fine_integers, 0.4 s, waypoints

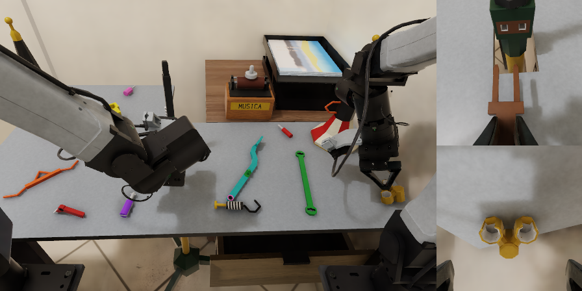R 221 -383 62, -20 -43 -88, 91 -42 0, 84. L 240 91 50, 75 5 -66, 1 -100 -6, 13. Camera -166 -14 465, 75 -2 -66, -1 -100 3
22050,-38287,6150,23710,15070,-6011,8403,23992,9130,4967,-28084,239,-12740,1329

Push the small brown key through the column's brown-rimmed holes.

22077,-38273,6165,23726,15056,-5983,8350,25920,8514,6004,-28316,95,-13079,0
